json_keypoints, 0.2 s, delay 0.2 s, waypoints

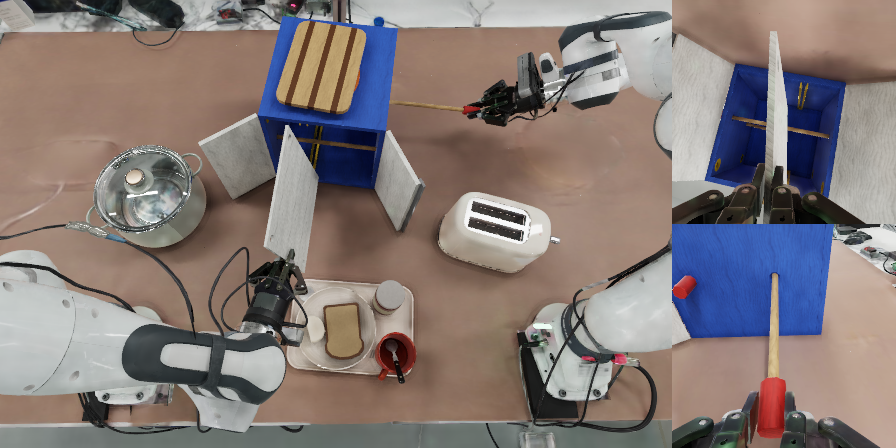R 573 -350 126, 12 81 -58, 99 -15 -1, 23. L 149 129 209, 92 -24 -30, 18 96 -21, 6. Camera -89 23 1036, 35 0 -94, -1 -100 0
{"right": {"points": [558.9, -446.8, 195.7, 552.0, -346.8, 126.3, 594.2, -353.3, 126.0]}, "left": {"points": [38.0, 157.4, 245.0, 151.1, 141.5, 206.0, 146.3, 116.1, 211.5]}}

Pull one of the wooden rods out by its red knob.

{"right": {"points": [537.8, -513.3, 205.3, 543.0, -415.5, 135.2, 562.8, -418.5, 135.3]}, "left": {"points": [44.0, 156.6, 215.1, 159.0, 148.8, 180.0, 155.7, 128.0, 180.4]}}
